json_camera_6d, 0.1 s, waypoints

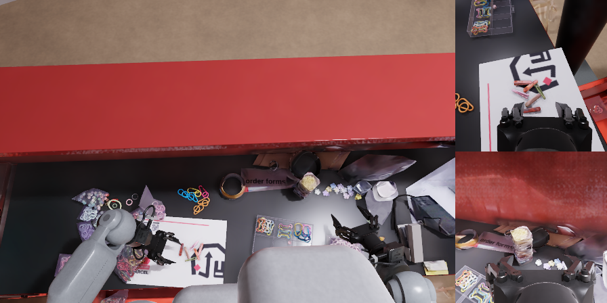R 368 188 1077, -25 -49 84, 95 -28 12, 89. L -172 343 1164, 50 47 73, -29 88 -37, 60. Camera 1271, 0 -38 -92
{"right": {"position": [0.368, 0.188, 1.077], "rotation": [-0.173, -0.826, -0.536, 0.954, -0.276, 0.118], "gripper": 0.089}, "left": {"position": [-0.172, 0.343, 1.164], "rotation": [0.819, 0.027, -0.573, -0.286, 0.885, -0.368], "gripper": 0.060}}

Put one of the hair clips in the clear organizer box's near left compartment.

{"right": {"position": [0.368, 0.188, 1.077], "rotation": [-0.173, -0.826, -0.536, 0.954, -0.276, 0.118], "gripper": 0.089}, "left": {"position": [-0.170, 0.336, 1.165], "rotation": [0.664, 0.413, -0.623, -0.684, 0.672, -0.283], "gripper": 0.059}}
